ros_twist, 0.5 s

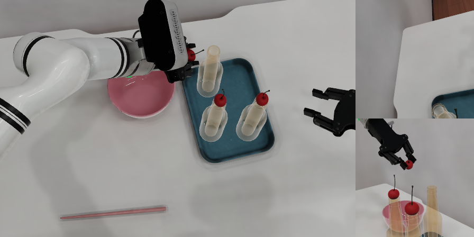R 375 -253 194, 58 75 -31, 79 -61 0, 35. L 483 -31 263, 28 -61 -74, -94 -3 -34, 24. Camera 120 57 1033, 31 -6 -95, -18 -98 0

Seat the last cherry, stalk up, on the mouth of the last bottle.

right_twist: {linear: {x: 0.000, y: 0.000, z: 0.000}, angular: {x: 0.00, y: 0.00, z: 0.00}}
right_gripper: {position: 0.034}
left_twist: {linear: {x: 0.031, y: -0.056, z: -0.017}, angular: {x: -0.60, y: 0.11, z: 0.36}}
left_gripper: {position: 0.020}
